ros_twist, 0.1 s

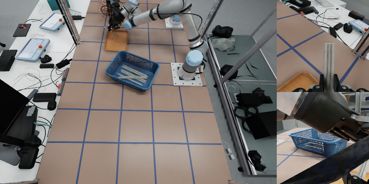R 615 -81 157, -21 97 -14, 98 21 -5, 35. L 693 14 175, 70 40 -58, 61 -76 21, 18. Camera 459 1128 1024, -3 -48 -87, -100 0 4

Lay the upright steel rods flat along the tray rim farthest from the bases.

right_twist: {linear: {x: 0.000, y: 0.000, z: 0.000}, angular: {x: 0.00, y: 0.00, z: 0.00}}
right_gripper: {position: 0.036}
left_twist: {linear: {x: 0.070, y: -0.006, z: -0.158}, angular: {x: -0.81, y: 0.73, z: 0.83}}
left_gripper: {position: 0.000}
